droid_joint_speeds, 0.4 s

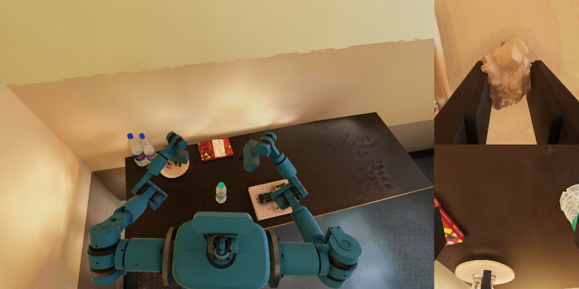R joints 155 -98 51 76 53 -111 -30, 508 -111 177, 1 35 -94, -100 0 -1, 72. L joints -130 -95 127 -72 -20 108 -23, 573 267 43, 0 1 -100, -26 -97 -1, 19. Camera -113 15 1344, 54 1 -84, 3 -100 0

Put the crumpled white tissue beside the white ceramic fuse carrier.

[0.00, 0.00, 0.00, 0.00, 0.00, 0.00, 0.00, 0.00, -0.01, 0.02, 0.04, 0.00, -0.04, -0.02, -0.03, 0.40]
